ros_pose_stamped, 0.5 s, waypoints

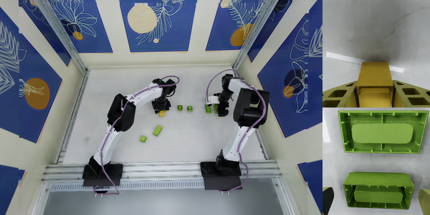R 362 -369 22, -2 0 -100, 100 -2 -2, 91. L 341 -4 31, -2 0 -100, 26 -97 -1, 30. Camera -113 -5 851, 51 0 -86, -2 -100 -1
right_pose: {position: {x: 0.3624, y: -0.3692, z: 0.0221}, orientation: {x: -0.713, y: -0.701, z: 0.006, w: 0.008}}
right_gripper: {position: 0.0910}
left_pose: {position: {x: 0.3411, y: -0.0044, z: 0.0313}, orientation: {x: -0.991, y: -0.130, z: 0.009, w: 0.002}}
left_gripper: {position: 0.0302}

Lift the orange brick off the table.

right_pose: {position: {x: 0.3605, y: -0.3614, z: 0.0593}, orientation: {x: -0.708, y: -0.699, z: -0.064, w: 0.078}}
right_gripper: {position: 0.0917}
left_pose: {position: {x: 0.3346, y: 0.0023, z: 0.0461}, orientation: {x: -0.991, y: -0.131, z: 0.017, w: 0.010}}
left_gripper: {position: 0.0240}
